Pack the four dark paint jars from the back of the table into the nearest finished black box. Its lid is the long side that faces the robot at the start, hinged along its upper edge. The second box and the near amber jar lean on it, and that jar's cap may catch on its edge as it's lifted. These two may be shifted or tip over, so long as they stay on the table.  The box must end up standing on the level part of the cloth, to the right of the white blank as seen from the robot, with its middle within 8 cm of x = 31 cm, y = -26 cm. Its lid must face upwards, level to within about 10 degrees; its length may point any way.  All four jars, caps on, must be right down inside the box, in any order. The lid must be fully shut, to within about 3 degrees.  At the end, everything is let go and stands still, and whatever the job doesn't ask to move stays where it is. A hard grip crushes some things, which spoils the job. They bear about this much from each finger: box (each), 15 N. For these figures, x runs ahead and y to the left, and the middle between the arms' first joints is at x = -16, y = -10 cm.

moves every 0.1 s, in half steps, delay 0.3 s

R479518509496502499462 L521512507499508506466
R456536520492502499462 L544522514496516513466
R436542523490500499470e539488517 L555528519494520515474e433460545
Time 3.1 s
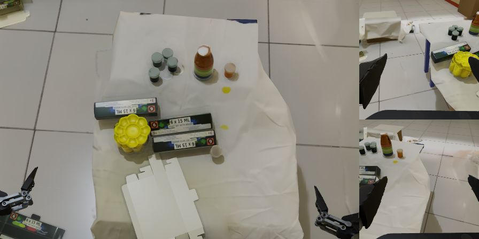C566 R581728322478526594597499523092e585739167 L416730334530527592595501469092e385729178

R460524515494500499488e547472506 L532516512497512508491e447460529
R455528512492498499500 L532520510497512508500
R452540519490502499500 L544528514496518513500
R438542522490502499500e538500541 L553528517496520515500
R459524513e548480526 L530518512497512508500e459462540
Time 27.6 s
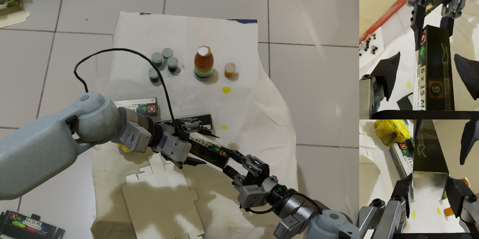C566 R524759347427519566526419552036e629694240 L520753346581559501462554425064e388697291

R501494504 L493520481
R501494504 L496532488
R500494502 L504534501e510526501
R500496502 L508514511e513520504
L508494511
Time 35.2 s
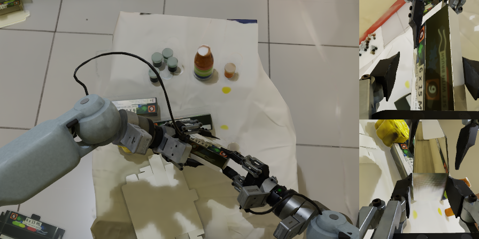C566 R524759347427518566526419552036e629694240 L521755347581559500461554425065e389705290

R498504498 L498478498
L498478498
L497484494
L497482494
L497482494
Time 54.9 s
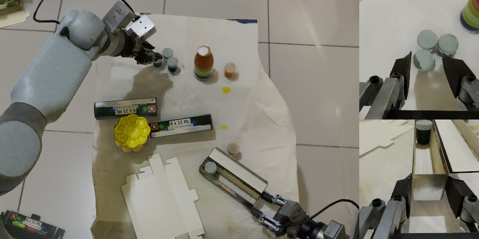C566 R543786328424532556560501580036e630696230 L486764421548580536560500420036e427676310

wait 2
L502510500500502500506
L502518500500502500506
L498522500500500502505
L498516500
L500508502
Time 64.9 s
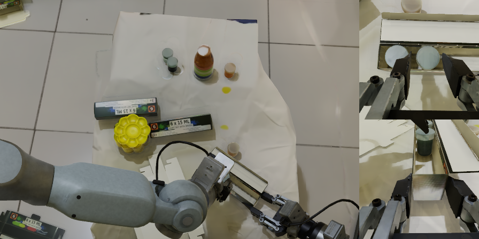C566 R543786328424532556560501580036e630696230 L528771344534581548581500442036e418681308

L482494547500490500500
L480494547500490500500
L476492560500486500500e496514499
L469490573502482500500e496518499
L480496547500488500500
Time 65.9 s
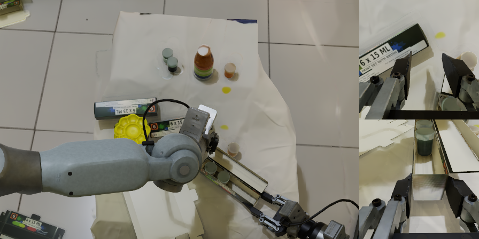C566 R543786328424532556560501580036e630696230 L516768369522581554592500462036e415683307

L475494558500486500500e506520501
L469494571500482500500
L480492547500488500500
L480494545500488500500
L477494557500486500500
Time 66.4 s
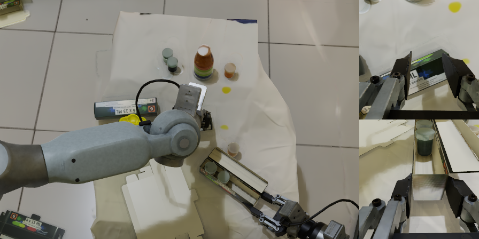C566 R543786328424532556560501580036e630696230 L511767384515581557596500473036e417685308

L469492571502484500500
L478494547502488500500e510512503
L480494545500488500500e514514502
L479496555498486498500
L471492566500484500500
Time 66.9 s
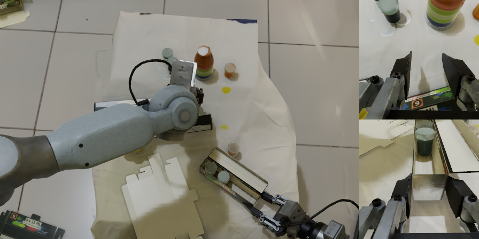C566 R543786328424532556560501580036e630696230 L505766397508580559599501485036e421686309

L476494548500488500500
L483494537500490500500
L485494536500492500500
L486496534500492500500
L486496528500492500500
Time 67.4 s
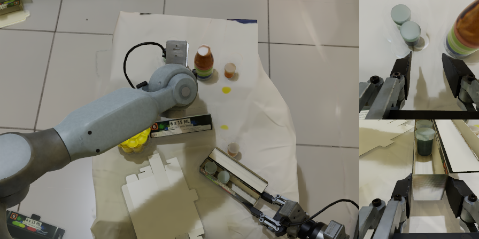C566 R543786328424532556560501580036e630696230 L500765408503581559600501494036e426687310

L491496521
L492496517500496498500
L494496517502496498500
L496498515500496500500
L494498513
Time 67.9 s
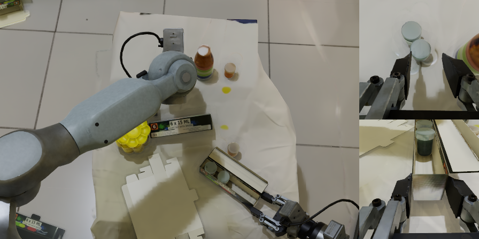C566 R543786328424532556560501580036e630696230 L497764415500581559600501500036e430687311

L494496515500496500500
L493496511
L501498504
hold
hold
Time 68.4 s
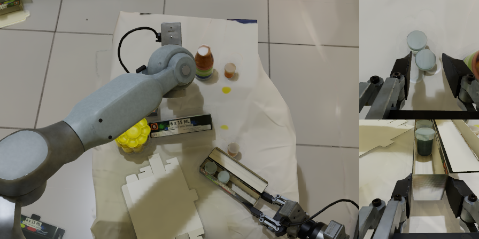C566 R543786328424532556560501580036e630696230 L496764418498581559600501502036e432687311

hold
L500508500500500500507
L500516500500500500507
L500520500500500500505
L498518502
L498510502
L498510500
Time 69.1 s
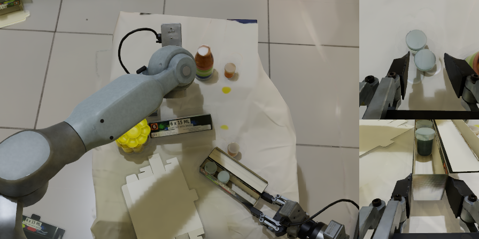C566 R543786328424532556560501580036e630696230 L496766418499581559600500502041e433688311

L498512500
L498516500
L498512500
L500504500
L498500502
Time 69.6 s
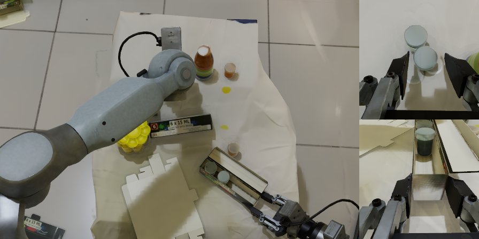C566 R543786328424532556560501580036e630696230 L496770418499581559600500502041e434690311

hold
hold
hold
hold
L500500500500500500474
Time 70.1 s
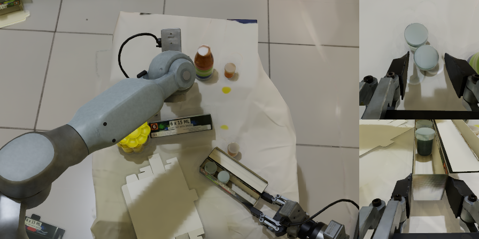C566 R543786328424532556560501580036e630696230 L496770418498581559600500503041e434690311

L500500500500500500474
L500500500500500500481
L500500500500500500487
L500500500500500500487
L500500500500500500487
L500474500
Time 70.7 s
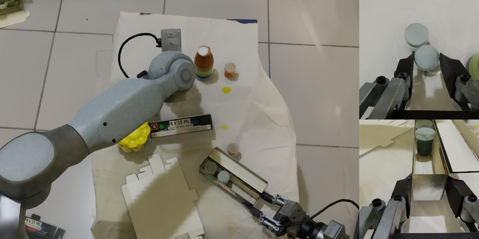C566 R543786328424532556560501580036e630696230 L496770418498581559600500503029e433689311

L500450500
L515436476502506500490
L528444450502514500490
L539472432500520498490
L541492430500520498490
L535502431500518500490
L535502431500518500490
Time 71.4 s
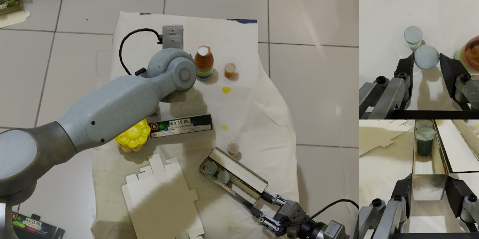C566 R543786328424532556560501580036e630696230 L499759410503580559600500495029e427685310

L533502431500520500490
L532500435500518500490
L534502435500518500490
L533500433500518500490
L529502434500518500490
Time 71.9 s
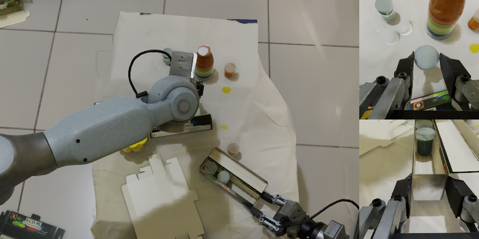C566 R543786328424532556560501580036e630696230 L508760393512581558598500479029e419684309

L531500433500518500490e481508494
L533502431500518498490
L533504433500518498490
L531502433500518500490
L531502431500518500490
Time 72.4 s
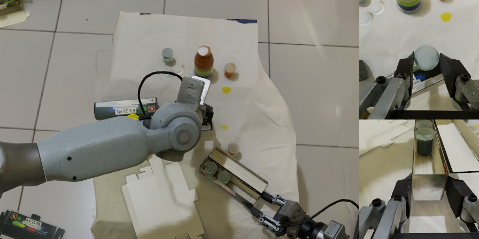C566 R543786328424532556560501580036e630696230 L515760377521581555593501464029e414684307

L529502434500518500490
L529504434498518500490
L531504431498518500490
L529504434500518500490
L531510433500514500490
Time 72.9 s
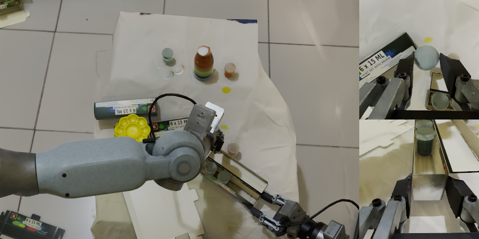C566 R543786328424532556560501580036e630696230 L523761360529581551586500450029e413685307

L531518433500510500490
L530518439500510500490
L519512461498506500490
L514510472
L514512472
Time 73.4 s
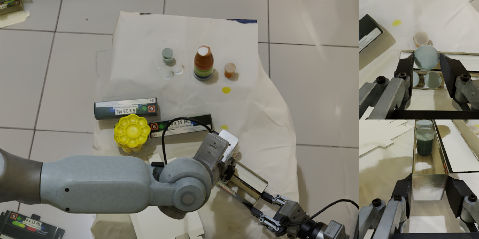C566 R543786328424532556560501580036e630696230 L531764345535581548580501440029e415687307

L516516470
L511512476
L508510481
L508508485
L508508485
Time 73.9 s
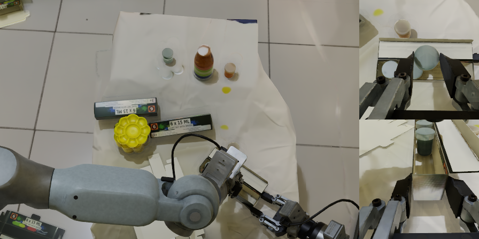C566 R543786328424532556560501580036e630696230 L534767338535581547580500440029e418689308

L506506487
L506506485
L506506487e504518497
L505504491e500516498
L503500496
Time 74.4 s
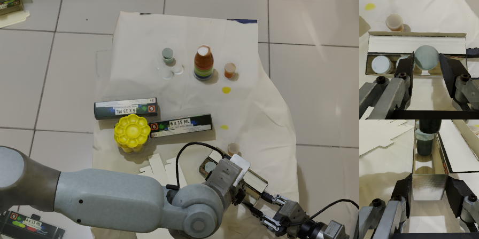C566 R543786328424532556560501580036e630696230 L536769335535581547580500440029e420691308

L502496500
hold
hold
hold
hold
